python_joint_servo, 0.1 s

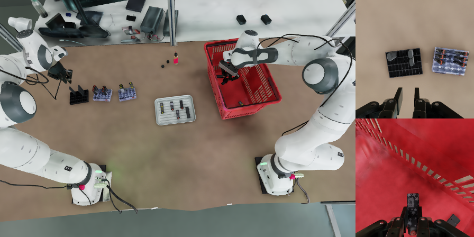R joints -17 32 34 -112 -7 134 -115, 559 -322 94, -14 20 -97, 71 70 4, 19. L joints -20 3 31 -127 -1 130 12, 522 644 213, 0 0 -100, 2 -100 0, 22. Camera -175 15 1166, 41 -1 -91, -5 -100 -1
right.servo_j([-0.298, 0.551, 0.599, -1.963, -0.114, 2.331, -2.006])
right.gripper.move(0.019)
left.servo_j([-0.341, 0.052, 0.536, -2.215, -0.021, 2.262, 0.205])
left.gripper.move(0.022)

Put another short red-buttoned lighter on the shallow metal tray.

right.servo_j([-0.328, 0.493, 0.632, -1.984, -0.065, 2.279, -2.015])
right.gripper.move(0.000)
